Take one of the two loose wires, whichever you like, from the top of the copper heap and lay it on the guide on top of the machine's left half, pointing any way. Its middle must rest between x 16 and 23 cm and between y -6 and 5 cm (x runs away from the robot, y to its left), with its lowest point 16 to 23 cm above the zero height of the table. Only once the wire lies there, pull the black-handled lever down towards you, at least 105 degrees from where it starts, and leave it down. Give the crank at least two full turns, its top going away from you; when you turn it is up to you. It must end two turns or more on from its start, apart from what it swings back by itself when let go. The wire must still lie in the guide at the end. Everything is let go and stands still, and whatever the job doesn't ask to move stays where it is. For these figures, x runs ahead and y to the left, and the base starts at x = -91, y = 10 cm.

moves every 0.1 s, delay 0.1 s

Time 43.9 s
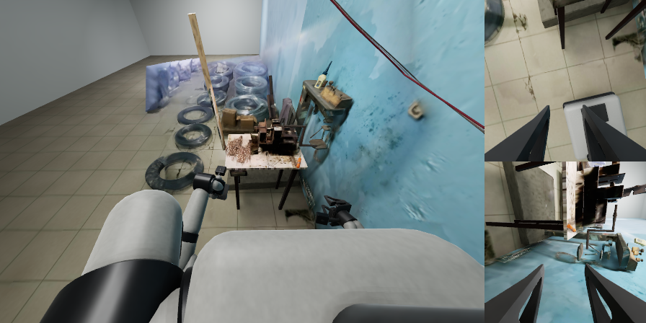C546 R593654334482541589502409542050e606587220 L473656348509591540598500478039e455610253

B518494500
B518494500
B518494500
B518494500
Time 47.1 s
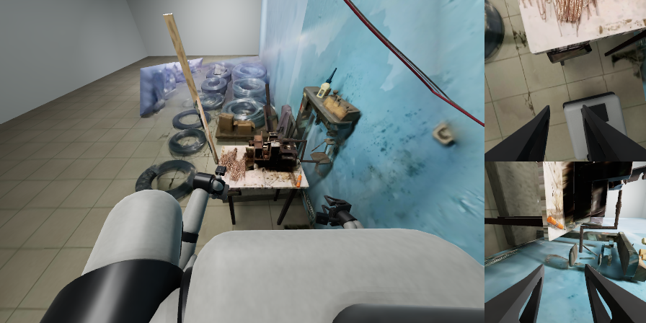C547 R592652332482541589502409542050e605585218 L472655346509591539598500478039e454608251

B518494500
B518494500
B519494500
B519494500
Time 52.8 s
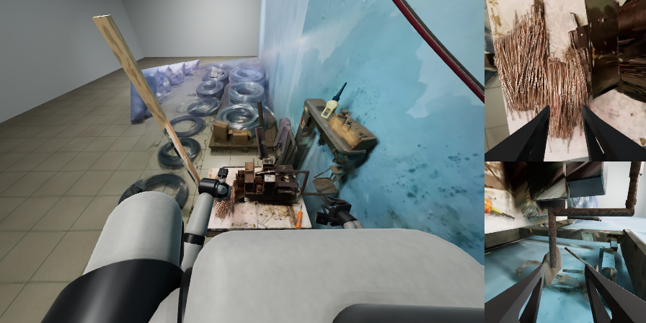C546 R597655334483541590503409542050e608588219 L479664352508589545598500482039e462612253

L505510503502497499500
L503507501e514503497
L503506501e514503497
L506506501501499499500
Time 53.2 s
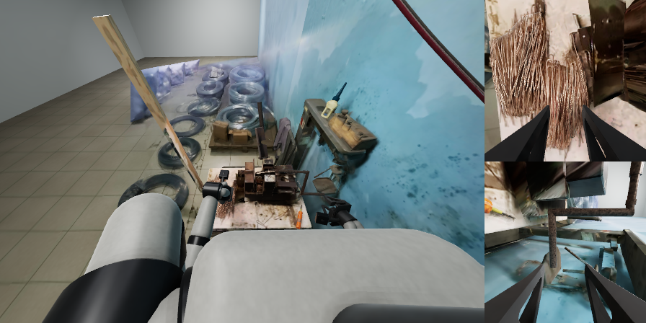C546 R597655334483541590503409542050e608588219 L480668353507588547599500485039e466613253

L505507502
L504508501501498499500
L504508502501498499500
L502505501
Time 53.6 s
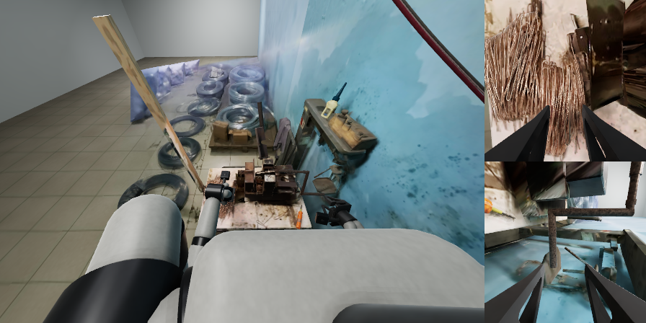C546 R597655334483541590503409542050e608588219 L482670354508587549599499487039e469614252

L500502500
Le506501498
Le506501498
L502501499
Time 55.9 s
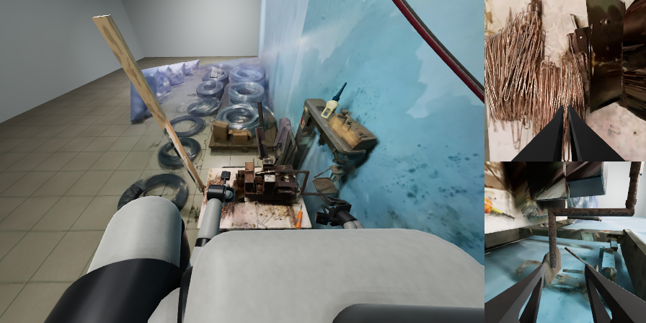C546 R597655334483541590503409542050e608588219 L482668354507587549599499488007e472614252

L500473502
L500486502
L501495501
hold
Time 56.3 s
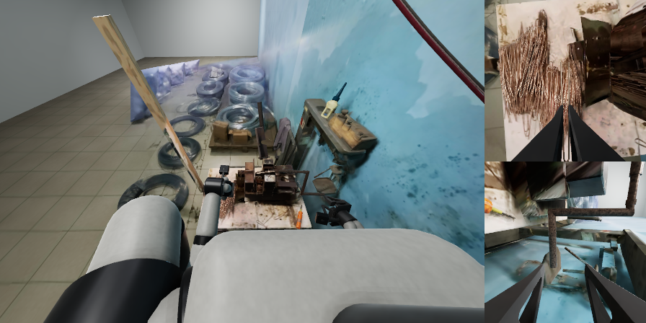C546 R597655334483541590503409542050e608588219 L482660354507587549599499488007e472614252

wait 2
L500490502501501500494
L501480504502503500494
L502462508504506500494
L502452508505507499494
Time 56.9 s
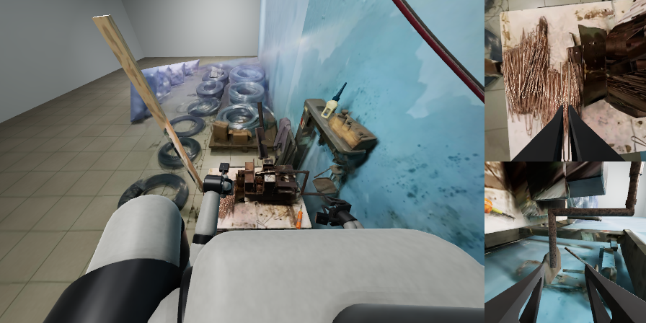C546 R597655334483541590503409542050e608588219 L482654355508586550599499486007e470614253

L506445511506509499494
L511445512506510499494
L523456515504507500494
L533467516501503501494
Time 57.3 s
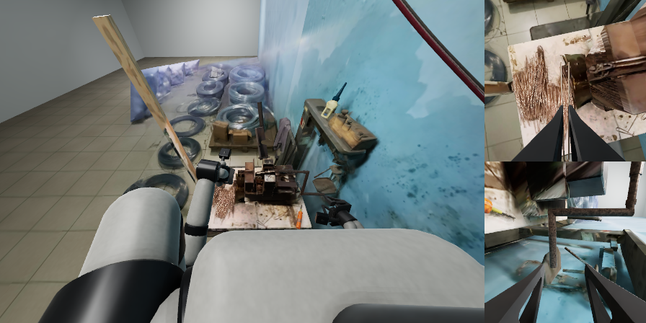C546 R597655334483541590503409542050e608588219 L486634359515582555597499475007e465612260

L537482515498500500494
L535488514
L529493511499500500494
L528501510497500501494
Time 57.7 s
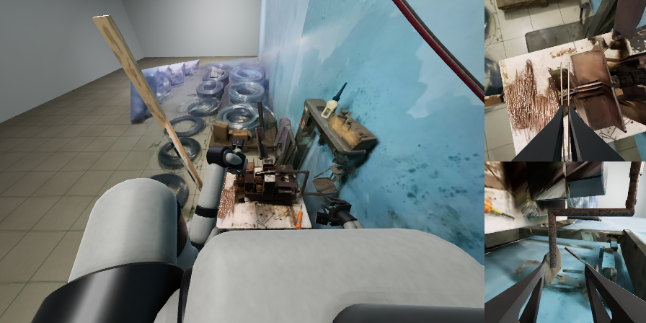C546 R597655334483541590503409542050e608588219 L501627364516583554596499472007e470609270

L527509510495499502494
L520513508495500501494
L509517505495500501494
L500517503497499501494
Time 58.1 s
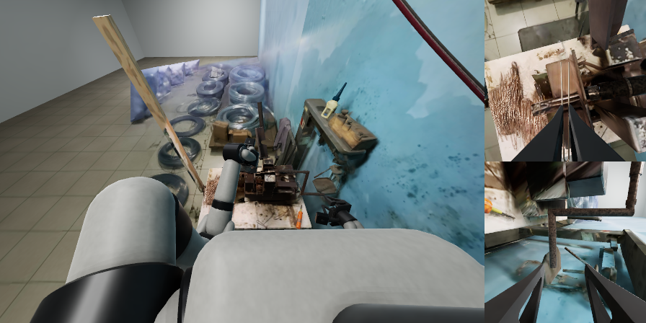C546 R597655334483541590503409542050e608588219 L510632366515586549596499472006e479608274

L498514502
L498506502500499500518
L498503501500500500518
L498501501500500500515
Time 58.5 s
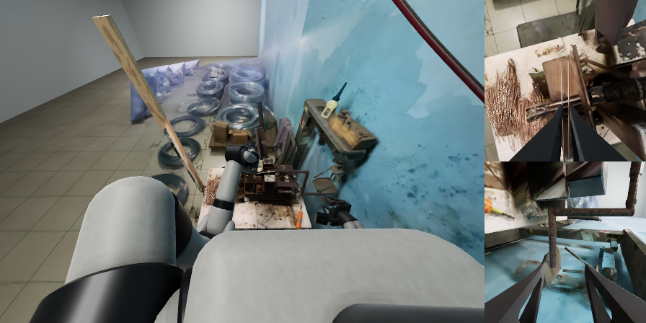C546 R597655334483541590503409542050e608588219 L511635367515587547596499472015e479608275

L497501500e503501498
L497501500e504501498
hold
hold
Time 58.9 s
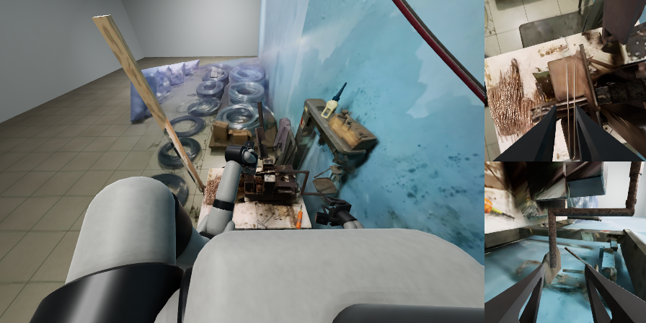C546 R597655334483541590503409542050e608588219 L509636367514587548596500473023e479608274

L501491499502500499500
L499482498503500499500
L498475498507501498527
L498475497509502498527
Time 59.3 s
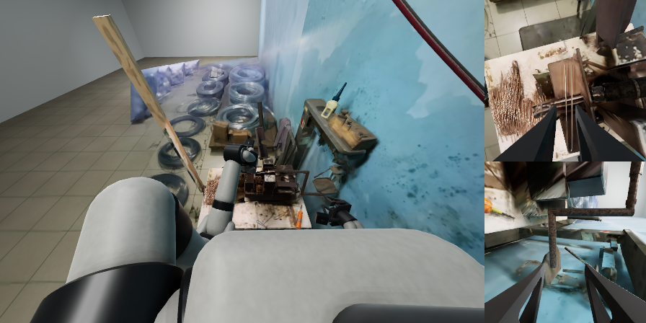C546 R597655334483541590503409542050e608588219 L509631367516585551596499472028e478608273

L497477496512504497516
L499478495515507496500
L498479495515508496500e477505477
L498481495514507496500e480504477
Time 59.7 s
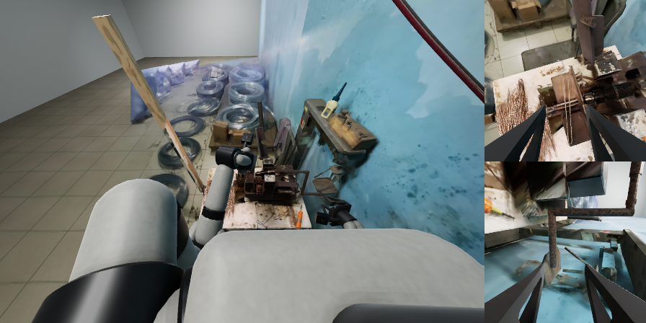C546 R597655334483541590503409542050e608588219 L509620366524573564594499466049e471610269

L496486497511504497500
L498491496507504498500
L498497498503502500500
hold
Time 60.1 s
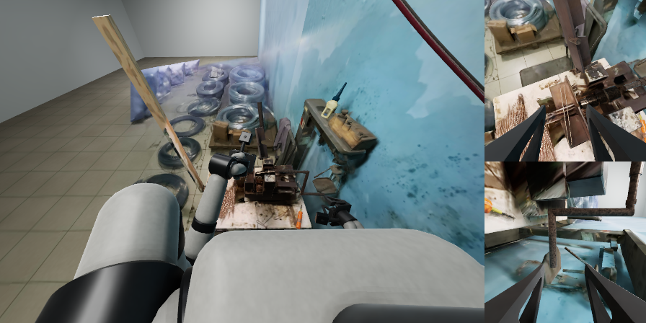C546 R597655334483541590503409542050e608588219 L509614365532562572592499460049e465611263

hold
hold
hold
hold
hold
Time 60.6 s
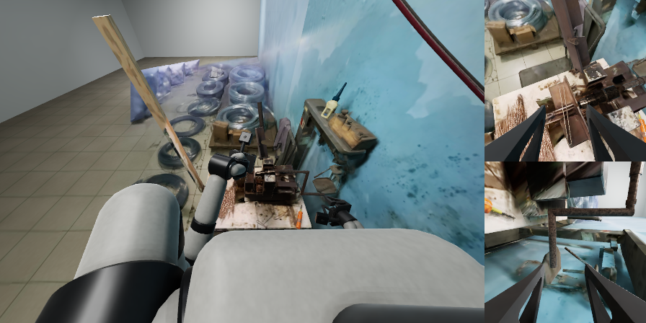C546 R597655334483541590503409542050e608588219 L509614365532562571591499460049e465611262

hold
hold
hold
L501495507501501498508
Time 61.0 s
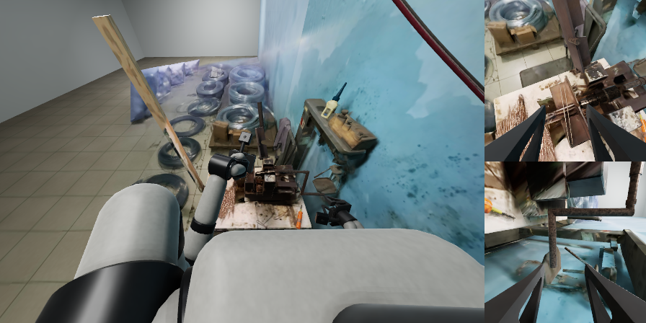C546 R597655334483541590503409542050e608588219 L509614365532562572592499460049e465611262

L503489515503501495508
L506478529505502491505
L512468539506503487500
L513461546508503485500
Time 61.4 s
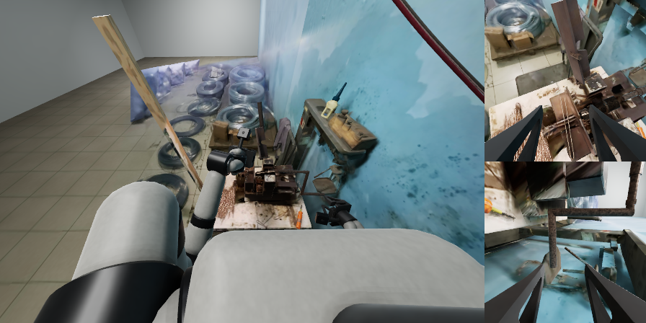C546 R597655334483541590503409542050e608588219 L510610372538556573590494458056e466610266

L515460546508503484500
L514461546508504485500
L514459546508504485500e511484534
L513460544508503485500
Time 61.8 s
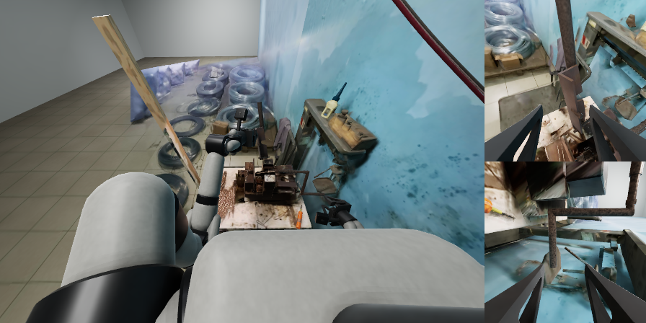C546 R597655334483541590503409542050e608588219 L515596390551540576586481453056e471606278

L513461542508503486500
L512471531505503489500
L509477521504503492500
L507487510502502495500
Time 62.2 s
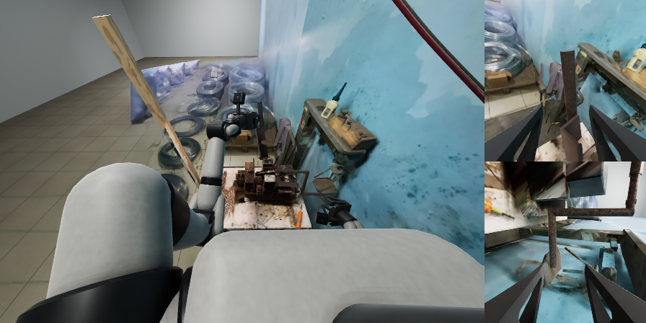C546 R597655334483541590503409542050e608588219 L518585405559524577581472448056e475600288

L503494503
L503497500
L502497500
L502497500
L502497500
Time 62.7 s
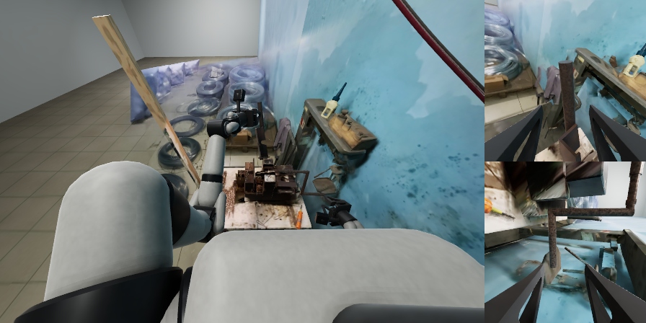C546 R597655334483541590503409542050e608588219 L519583406560522577579471447056e476599290

L501497501
L501498501
hold
hold
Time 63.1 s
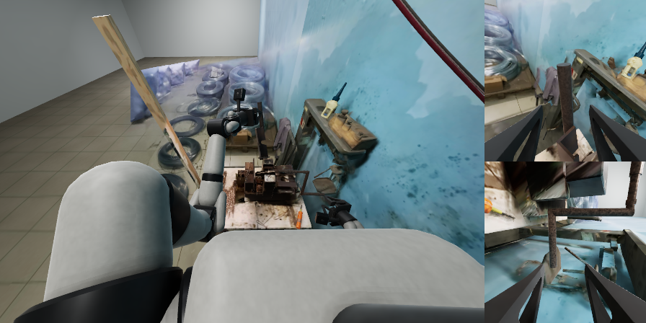C546 R597655334483541590503409542050e608588219 L519582406560521577579470446056e476598290

hold
L506502507
L511504515
L517505523
L520504528
L517501519
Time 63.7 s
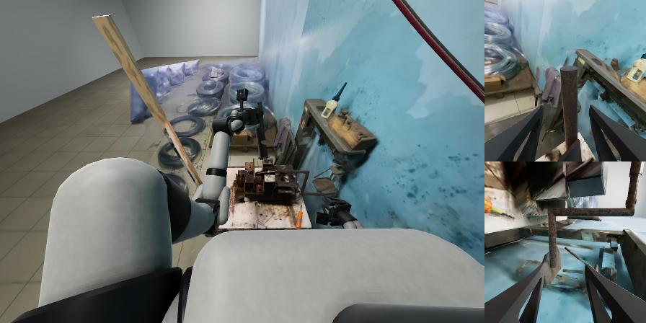C546 R597655334483541590503409542050e608588219 L523585413560522577579468448056e479595294

L519498516502501502477
L521499520503501502477
L519493500504502505488
L511483477506503507500
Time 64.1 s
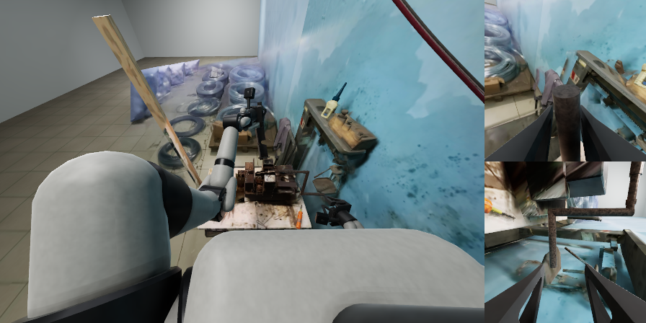C546 R597655334483541590503409542050e608588219 L531586420560521577579471446032e482590299

L504483476505503506500
L502489475505503507500
L503488469507504509500
L505490474506503507500
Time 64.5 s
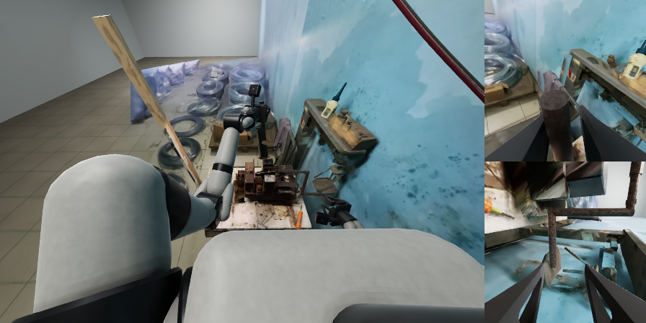C546 R597655334483541590503409542050e608588219 L532580410561522576579482442034e479593295

L504494473506503508500
L505494467508504510500
L505495471507504508500
L505499471506504508500
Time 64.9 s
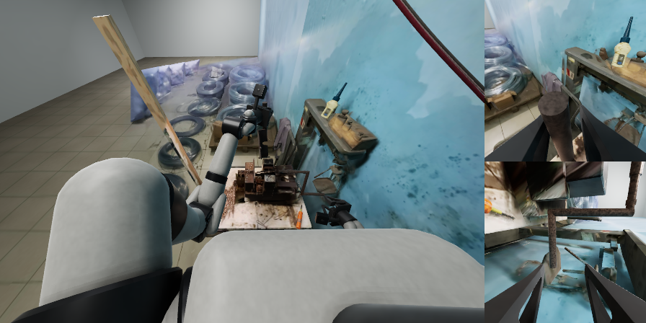C546 R597655334483541590503409542050e608588219 L533577399562521576578497438034e472597290

L506500465507504510500
L507499469506504508500
L507503470506505509500
L507506465508505511500
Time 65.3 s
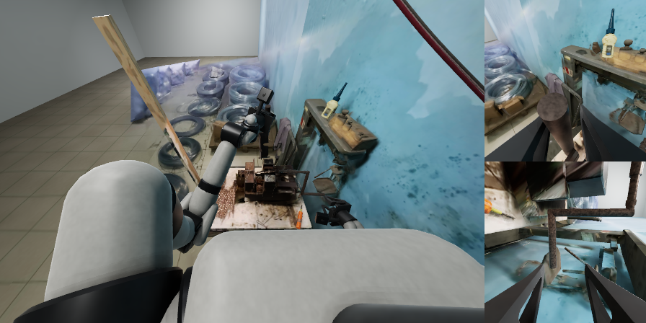C546 R597655334483541590503409542050e608588219 L534575389562521576575512435034e464599285

L508504468507505508500
L508508468506505508500
L509511464508506510500
L509509468506506508500
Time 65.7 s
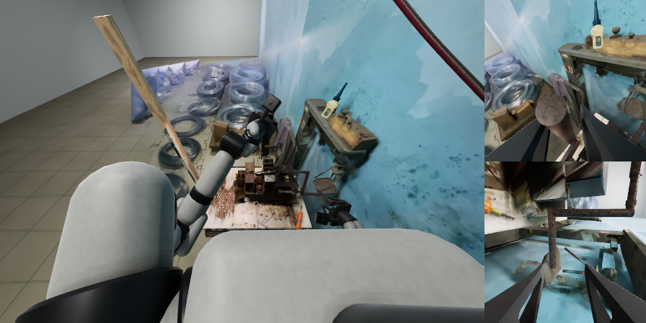C546 R597655334483541590503409542050e608588219 L535576378561521576570529435034e456599281

L509513468506506509500e472489491
L509516464508507511500e468484491
L509517468505507509500
L505516472506505509500
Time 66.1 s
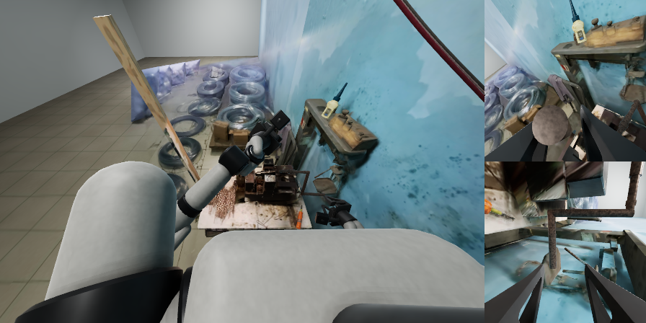C546 R597655334483541590503409542050e608588219 L537581365564521574561544434035e445595277

L503518470510504512500
L503516474507505509500e477481497
L501518477507504509500e479479499
L501520475510504512500
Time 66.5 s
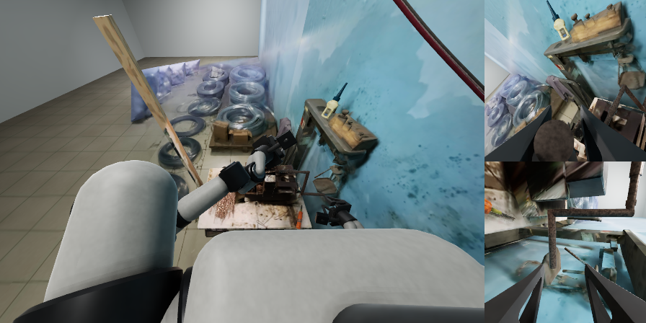C546 R597655334483541590503409542050e608588219 L539586355566521572551558436035e438590274

L501518478508504510500
L500520481508504509500
L500524478511504512500
L500522482507503509500
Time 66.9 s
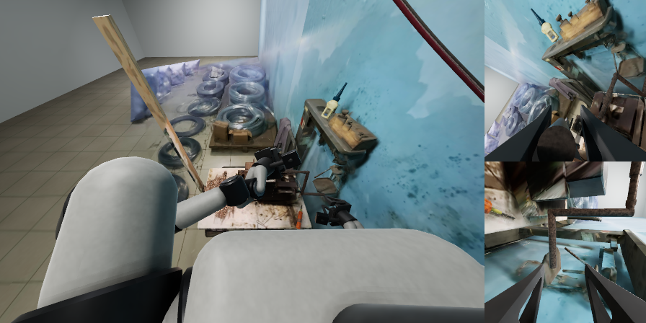C546 R597655334483541590503409542050e608588219 L540593346567521572539572443035e433585273

L500523484507503509500
L500526482511504511500
L500523484507504509500
L499524487507504509500
